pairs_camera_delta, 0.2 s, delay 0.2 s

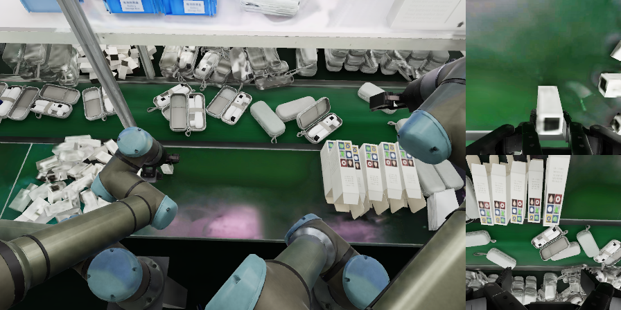R 387 -116 699, 2 2 100, -100 -1 2, 88. L -239 22 1002, 1 18 98, -100 -3 1, 33. Camera 964, 0 -50 -86

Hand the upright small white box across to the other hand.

L: position x=+1 y=-9 z=-14 rotation rx=+0.3 ry=+0.2 rz=-0.1 grip=-33
